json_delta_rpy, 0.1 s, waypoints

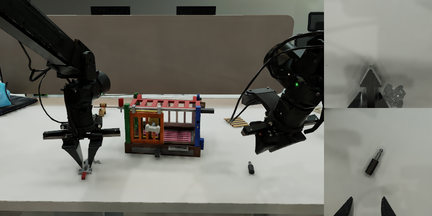R 286 -203 76, 44 14 -89, 32 -95 1, 31. L 341 195 13, 0 1 -100, 11 -99 -1, 17. Camera -228 17 343, 95 0 -32, 0 -100 0

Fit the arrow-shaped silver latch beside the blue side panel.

{"right": {"position": {"x": 0.3, "y": 0.8, "z": -0.3}, "rotation": {"roll": 0.2, "pitch": 0.2, "yaw": 0.6}, "grip": 0.33}, "left": {"position": {"x": 1.7, "y": -0.1, "z": -2.0}, "rotation": {"roll": -0.5, "pitch": 0.0, "yaw": 0.4}, "grip": 0.00}}
